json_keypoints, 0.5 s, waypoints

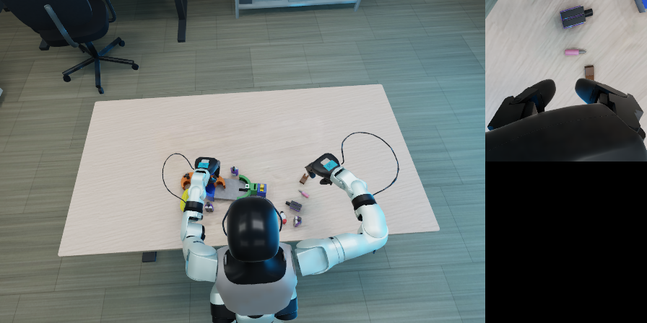R 301 -248 175, 0 0 -100, 70 72 0, 23, tips -11 67 126, -10 97 124, -47 42 56. L 375 140 79, -9 -17 -98, 92 -39 -2, 14, tips 9 70 125, 10 91 128, 46 40 54. Camera -112 27 1105, 47 -1 -88, -5 -100 -2
{"right": {"points": [301.0, -248.0, 295.2, 285.6, -263.4, 175.2, 315.5, -232.7, 175.1], "thumb": [-10.8, 66.6, 125.6], "index": [-10.1, 96.8, 123.5], "middle": [-46.9, 42.4, 55.6]}, "left": {"points": [385.6, 159.9, 197.1, 390.1, 133.0, 79.0, 359.4, 146.2, 79.6], "thumb": [9.0, 69.7, 124.5], "index": [9.7, 91.0, 127.7], "middle": [45.8, 39.6, 54.2]}}

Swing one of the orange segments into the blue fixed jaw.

{"right": {"points": [300.9, -248.0, 295.2, 284.4, -264.6, 175.2, 316.7, -231.2, 175.2], "thumb": [-10.8, 66.8, 125.6], "index": [-9.8, 95.9, 123.3], "middle": [-46.9, 42.4, 55.5]}, "left": {"points": [388.6, 146.0, 195.1, 377.6, 123.8, 77.3, 362.9, 137.4, 77.8], "thumb": [9.3, 70.0, 124.5], "index": [9.6, 90.6, 127.5]}}
